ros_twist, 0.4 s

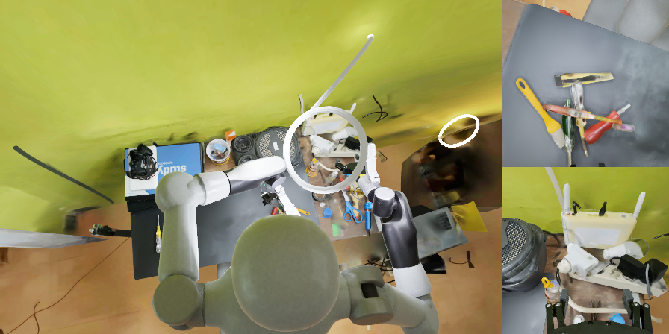R 458 -332 212, 81 14 -57, 16 -99 -2, 69. L 361 -49 64, -12 -6 -99, -47 88 1, 28. Camera 33 40 1360, 34 0 -94, -6 -100 -2

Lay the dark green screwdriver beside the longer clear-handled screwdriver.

right_twist: {linear: {x: 0.000, y: 0.000, z: 0.000}, angular: {x: 0.00, y: 0.00, z: 0.00}}
right_gripper: {position: 0.069}
left_twist: {linear: {x: 0.008, y: -0.029, z: -0.003}, angular: {x: 0.01, y: -0.02, z: 0.03}}
left_gripper: {position: 0.029}
